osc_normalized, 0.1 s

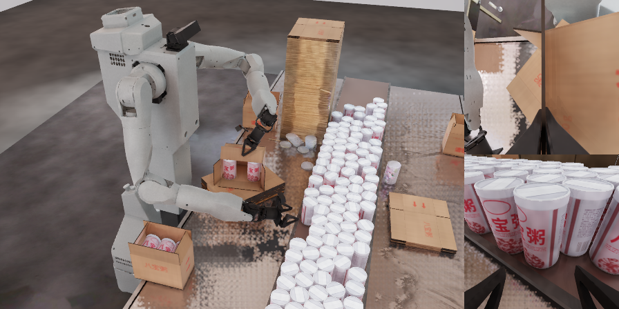R 672 -116 79, 80 54 -26, 56 -83 0, 74. L 378 56 229, -43 -45 -78, -15 89 -43, 3. Camera 889 -1514 1353, -28 78 -56, 94 34 0

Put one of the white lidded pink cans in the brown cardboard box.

[0.068, 0.050, -0.015, 0.002, -0.004, 0.001, -0.66, 0.000, 0.000, 0.000, 0.000, 0.000, 0.000, 1.00]
